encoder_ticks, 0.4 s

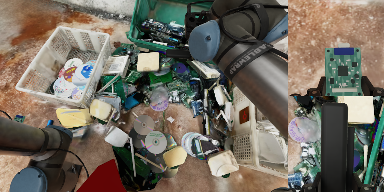R joints -55 -105 -78 -76 91 -63, 606 -113 323, 15 15 -98, 98 13 17, 48. L joints 3 -85 -142 -42 76 88, 186 728 60, 27 2 -96, 7 -100 0, 57. Camera 154 11 773, 42 8 -90, 19 -98 0
1423,851,1158,1184,3084,1330,48,2077,1081,432,1573,2909,3051,57

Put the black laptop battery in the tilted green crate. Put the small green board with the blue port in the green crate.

1416,790,1238,1184,3069,1336,8,2077,1081,432,1573,2909,3051,18
